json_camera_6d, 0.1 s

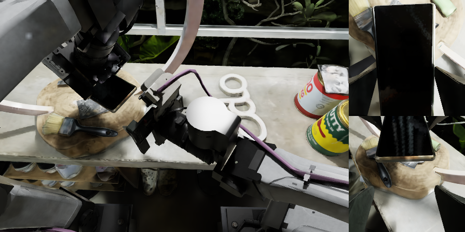R -78 -5 449, -81 -44 40, 58 -71 39, 86. L -174 -79 457, -48 11 87, 57 -71 40, 81. Camera 586, -1 -49 -87
{"right": {"position": [-0.078, -0.005, 0.449], "rotation": [-0.113, -0.548, -0.829, 0.578, -0.714, 0.394], "gripper": 0.086}, "left": {"position": [-0.174, -0.079, 0.457], "rotation": [-0.665, -0.693, -0.279, 0.574, -0.713, 0.402], "gripper": 0.081}}

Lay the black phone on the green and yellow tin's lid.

{"right": {"position": [-0.089, -0.023, 0.435], "rotation": [-0.076, -0.531, -0.844, 0.571, -0.717, 0.399], "gripper": 0.087}, "left": {"position": [-0.174, -0.079, 0.458], "rotation": [-0.665, -0.693, -0.279, 0.574, -0.713, 0.402], "gripper": 0.040}}
